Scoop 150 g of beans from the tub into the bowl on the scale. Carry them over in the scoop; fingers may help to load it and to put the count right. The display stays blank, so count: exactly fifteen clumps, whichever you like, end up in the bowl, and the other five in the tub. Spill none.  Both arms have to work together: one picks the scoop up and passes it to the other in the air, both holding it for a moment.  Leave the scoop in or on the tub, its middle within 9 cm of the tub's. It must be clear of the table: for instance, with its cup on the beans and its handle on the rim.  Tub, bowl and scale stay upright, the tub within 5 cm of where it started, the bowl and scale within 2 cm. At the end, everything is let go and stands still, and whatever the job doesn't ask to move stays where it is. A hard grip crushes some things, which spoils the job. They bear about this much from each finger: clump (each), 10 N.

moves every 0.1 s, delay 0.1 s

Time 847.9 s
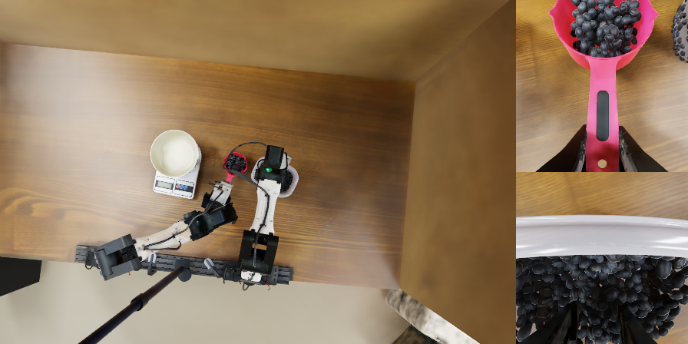C586 R515825265512599501588490453026 L474826258523576561592503461020

R504510490496502501500
R506510489496503501500
R504510490496503501500
R500509491496501501500
R499507492497501500500
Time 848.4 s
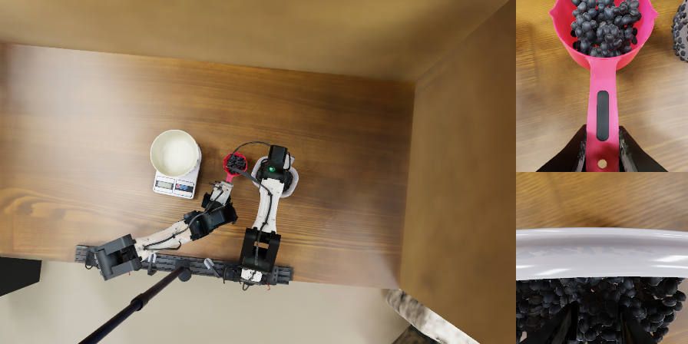C586 R517826264511599500587490451026 L474826258523576561592503461020

R500506492497501500500
R500506492497501500500
R500506492497501500493
R500506492497501500493
R500505492
R499504494
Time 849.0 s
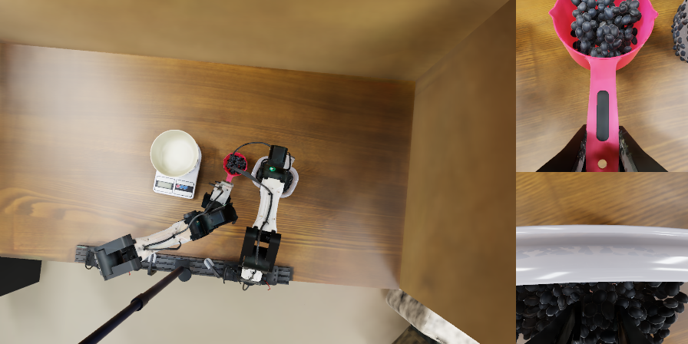C586 R517826263511599499587490451021 L474826258523576561592503461020

R499503495
R500503496
R500502496
R500502497
R500502497
R500501498
R500501498
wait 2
R500496501501499499500
R500492502503499499500
R499481503506499498500
R498471504509498497500
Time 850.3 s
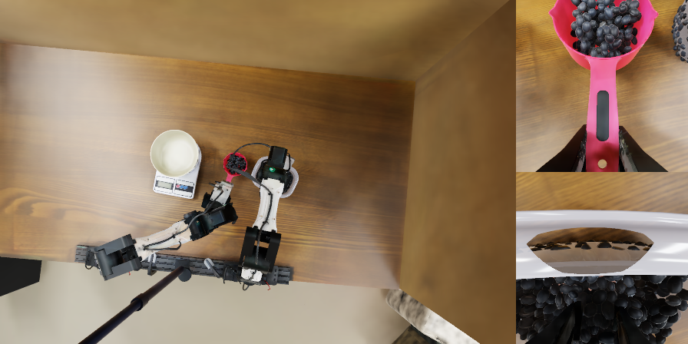C586 R517827262511599499586490451021 L474826258523576561592503461020

R496452504515498496500
R493435506521497496500
R479434503522493497500
R464444500520488498500
R468465500513490500500
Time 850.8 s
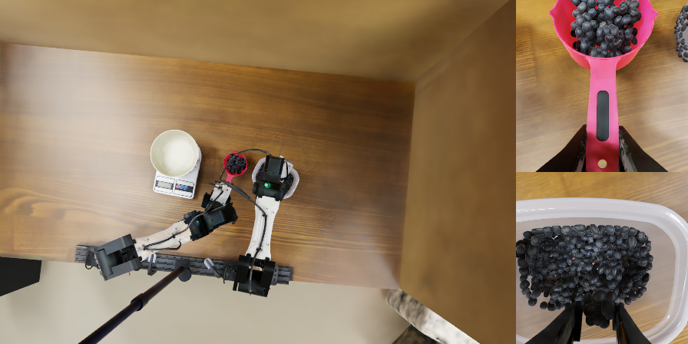C586 R512811259516597516588493454021 L474826258523576561592503461020

R482479503508494501500
R493486506506497501500
R495487506505498501500
R495485507506498501500
R495485507506498501500
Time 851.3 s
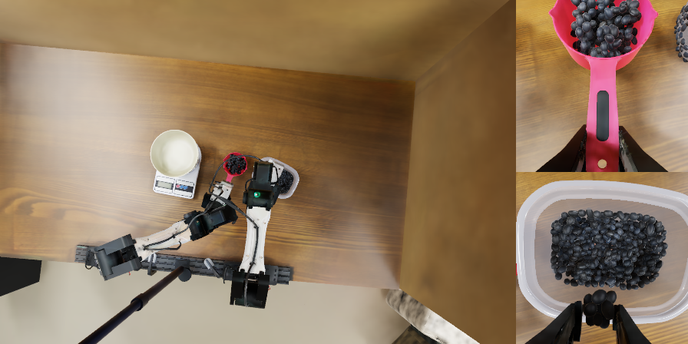C586 R509809258516597519590493457021 L474826258523576561592503461020

R496485507506499502500
R496488507505499502500
R496492506503499502500
R497494506
R498495505
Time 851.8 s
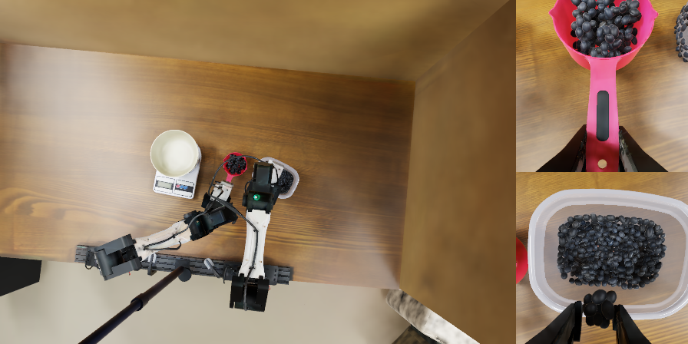C586 R508806259515596522590496458021 L474826258523576561592503461020

R499496504
R500498502
hold
hold
hold
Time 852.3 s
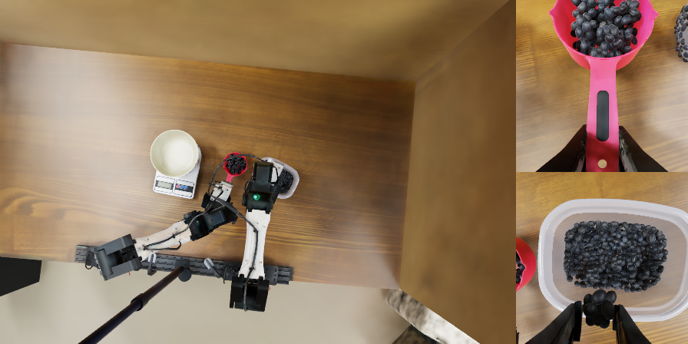C586 R508805260514596524591497458021 L474826258523576561592503461020

hold
R488501508500498501500
R475501517499497502500
R471503520498498503500
R470508521497500504500
R469509521497501504500
R471508520497500504500
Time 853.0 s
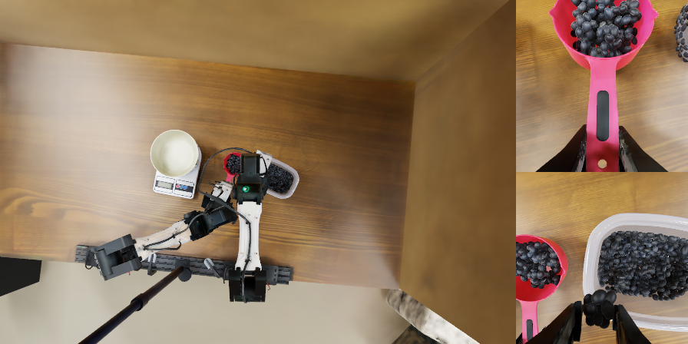C586 R496804268510596525593500464021 L474826258523576561592503461020

R470508520497500504500
R469509521497501505500
R471510520497501504500
R474521517493501504500
R478531516490501503500
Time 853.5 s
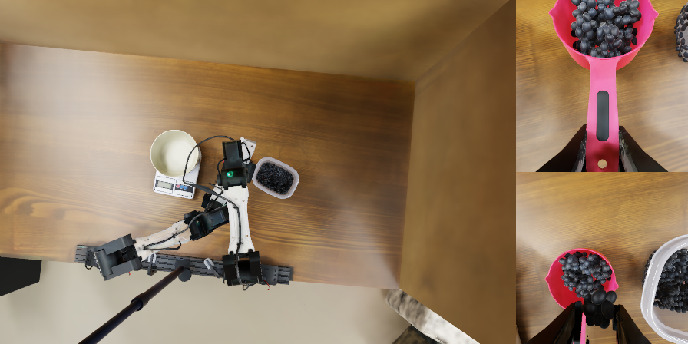C586 R484805277504597523594504467021 L474826258523576561592503461020

R487541510488502501500
R495546502487503500500
R500534498490503499505
R501521498494503499505
R500491500503502501500
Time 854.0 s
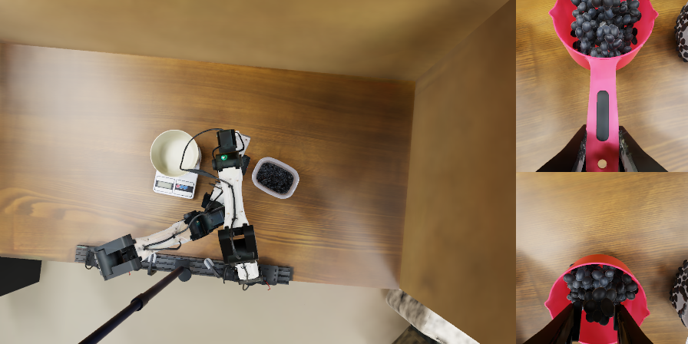C586 R481817279504599511594500467025 L474826258523576561592503461020

R499469500509501502500
R512465493510502500500
R525469485509503499500
R530486480503503497500
R539501477499504496500
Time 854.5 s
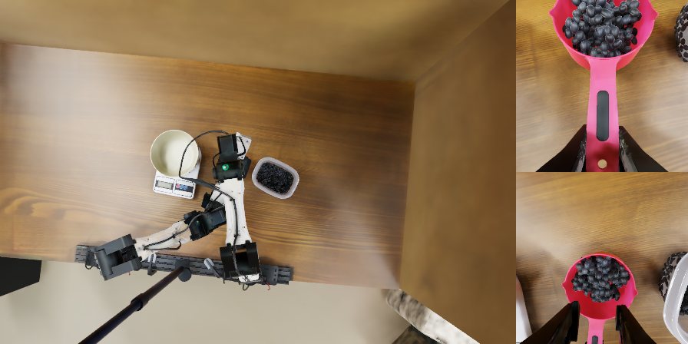C586 R484803278503597523594506465025 L474826258523576561592503461020

R542507475497503495500
R542506474498503494500
R543503476499503494500
R542503476499502494500
R541504477498502494500
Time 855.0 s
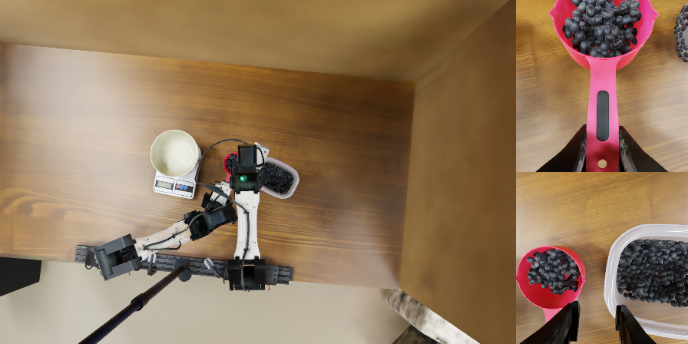C586 R499803270507597522592502460025 L474826258523576561592503461020

R530506481498501495500
R525506483498501496500
R522507484498501496500
R523507484498501496500
R520507486498501496500
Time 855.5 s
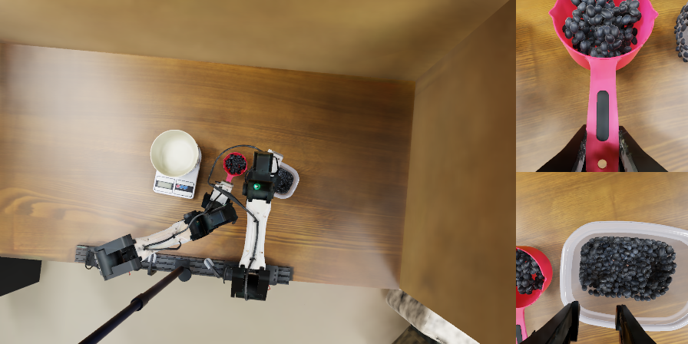C586 R508802265511597522591499458025 L474826258523576561592503461020

R518507487498501497500
R515507488498501497500
R514507488498501497500
R514507488498501497500
R514507488498501497500
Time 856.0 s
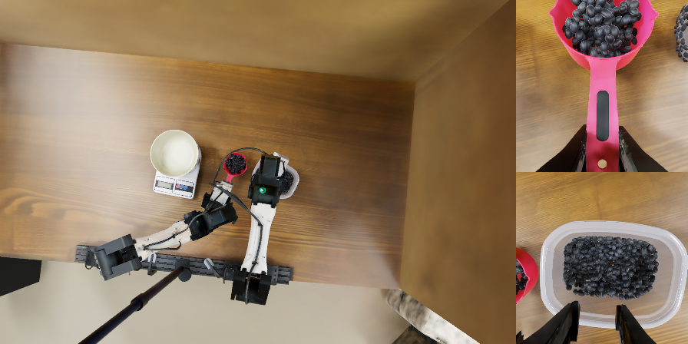C586 R512802263513597522590498457025 L474826258523576561592503461020

R513507488497501497500
R510508490497501498500
R508508491498501498500
R507508491498501498500
R506508491497501498500
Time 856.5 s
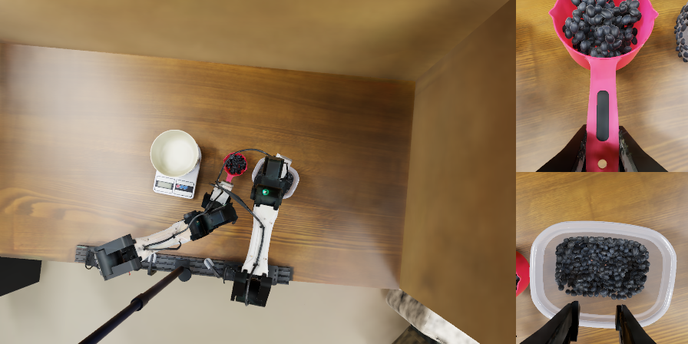C586 R514802262513597522590497457025 L474826258523576561592503461020

R506508492498501499500
R506508492498501499500
R505506494
R503503497
R502501499
